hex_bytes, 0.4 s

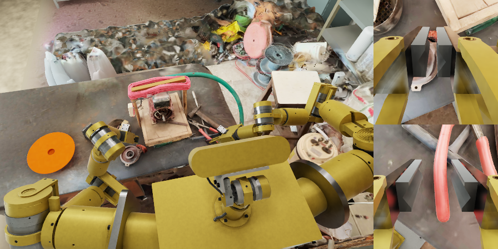R 119 1031 574, -42 84 35, 65 0 76, 32. L -239 939 517, 7 91 42, 99 0 -15, 7. Camera 1075, 0 84 54, 100 0 0

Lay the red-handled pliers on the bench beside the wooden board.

7E57F9826800800800A8F800800800800800800E6C
